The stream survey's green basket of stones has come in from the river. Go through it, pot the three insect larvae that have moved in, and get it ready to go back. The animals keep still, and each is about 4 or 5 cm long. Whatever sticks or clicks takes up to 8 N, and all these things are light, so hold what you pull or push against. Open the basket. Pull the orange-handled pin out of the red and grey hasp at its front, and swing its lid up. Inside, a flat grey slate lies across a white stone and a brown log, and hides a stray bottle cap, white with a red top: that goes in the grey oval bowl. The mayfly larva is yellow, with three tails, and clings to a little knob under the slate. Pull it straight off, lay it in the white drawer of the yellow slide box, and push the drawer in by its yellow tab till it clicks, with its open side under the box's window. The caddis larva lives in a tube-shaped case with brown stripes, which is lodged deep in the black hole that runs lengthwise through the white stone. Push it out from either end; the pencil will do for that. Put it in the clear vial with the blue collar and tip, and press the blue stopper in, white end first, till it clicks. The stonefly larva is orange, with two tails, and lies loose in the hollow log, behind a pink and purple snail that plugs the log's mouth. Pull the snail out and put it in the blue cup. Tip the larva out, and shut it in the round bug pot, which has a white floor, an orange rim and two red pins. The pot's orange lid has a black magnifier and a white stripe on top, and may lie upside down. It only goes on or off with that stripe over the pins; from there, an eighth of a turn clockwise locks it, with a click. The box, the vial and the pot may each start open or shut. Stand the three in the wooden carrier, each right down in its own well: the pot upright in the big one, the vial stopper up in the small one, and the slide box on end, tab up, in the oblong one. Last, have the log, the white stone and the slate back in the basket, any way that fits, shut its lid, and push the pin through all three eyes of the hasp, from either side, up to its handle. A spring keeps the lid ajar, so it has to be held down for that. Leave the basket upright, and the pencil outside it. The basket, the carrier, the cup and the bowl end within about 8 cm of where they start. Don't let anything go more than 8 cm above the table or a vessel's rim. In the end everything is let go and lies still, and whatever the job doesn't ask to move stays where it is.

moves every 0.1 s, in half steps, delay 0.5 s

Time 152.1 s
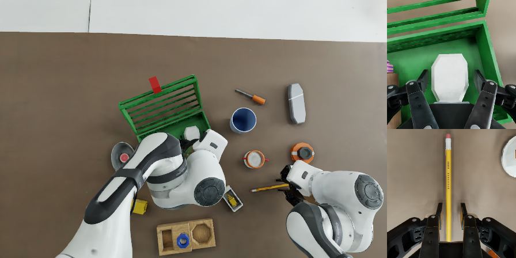C580 R580719237483599498484500599028e600579147 L505715279492588546598500518073e434600180

R500504496 L498496497
R500504496 L498498497
R500504496 L495500496
R500504496 L495502496
R500504496 L495502496
R500504496 L495502496
R500504496 L495502496
R500504496500500500472 L495502496498500501460
R500504496500500500472 L496500498498500501460
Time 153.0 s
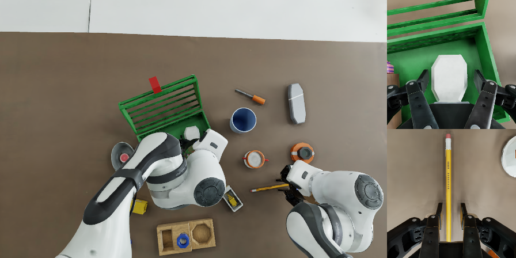C580 R580719237483599498484500599028e600579147 L506714279492588547598500518073e434600180

R500504496500500500474 L499500498498500501460
R501504490498500501489 L499500498498502501460
R501504490498500501495 L499500498498502501460
R501504490497500499495 L499500498498502501460
R501504490497500499495 L499500498498502501460
R501504490
R501504490
